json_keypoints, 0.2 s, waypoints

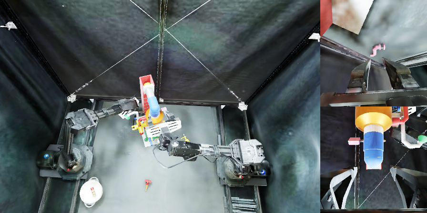R 164 0 401, 83 29 -48, -33 94 0, 61. L 343 216 56, 25 38 -89, -82 58 2, 34. Camera -207 7 1226, 44 -2 -90, 4 -100 4
{"right": {"points": [63.9, -35.2, 458.4, 176.8, -38.4, 401.3, 150.2, 37.8, 401.5]}, "left": {"points": [313.0, 170.8, 162.9, 320.8, 231.5, 56.2, 364.6, 200.6, 55.3]}}

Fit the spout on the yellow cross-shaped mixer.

{"right": {"points": [63.9, -35.2, 458.5, 177.1, -39.0, 401.3, 150.0, 38.4, 401.4]}, "left": {"points": [311.5, 168.9, 152.3, 322.8, 234.4, 48.9, 366.5, 204.1, 48.2]}}
